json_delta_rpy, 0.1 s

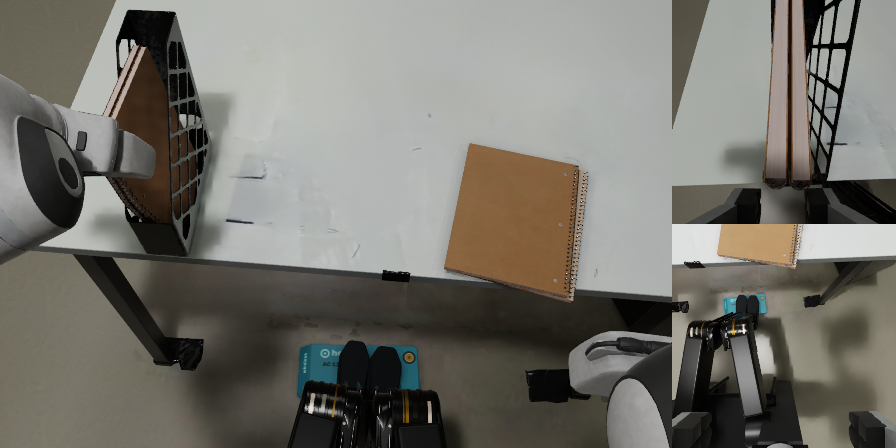R 333 -256 319, 3 0 -100, 0 -100 0, 77. L 568 405 245, 40 -6 -91, 2 -100 7, 25. Camera 137 26 887, 52 7 -85, 14 -99 0

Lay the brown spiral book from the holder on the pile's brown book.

{"left": {"position": {"x": 0.4, "y": 1.9, "z": -0.3}, "grip": 0.35}}
